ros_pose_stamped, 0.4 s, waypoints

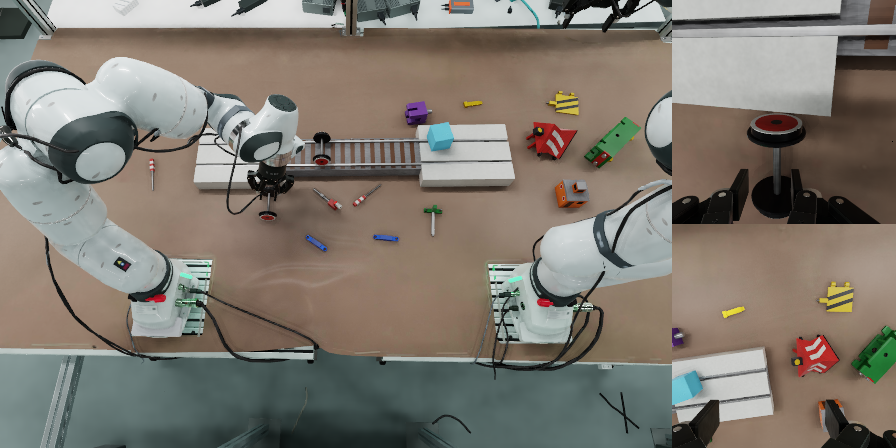R 549 -563 418, -5 1 -100, -13 -99 0, 88. L 262 245 70, -24 24 -94, 1 -97 -25, 38. Camera -248 14 1157, 36 2 -93, 1 -100 -2
right_pose: {position: {x: 0.5492, y: -0.5627, z: 0.4180}, orientation: {x: -0.998, y: 0.065, z: 0.023, w: 0.004}}
right_gripper: {position: 0.0876}
left_pose: {position: {x: 0.2616, y: 0.2455, z: 0.0701}, orientation: {x: -0.985, y: -0.019, z: 0.120, w: 0.126}}
left_gripper: {position: 0.0383}

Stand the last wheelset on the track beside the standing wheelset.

left_pose: {position: {x: 0.2597, y: 0.2459, z: 0.0488}, orientation: {x: -0.983, y: -0.019, z: 0.130, w: 0.130}}
left_gripper: {position: 0.0381}
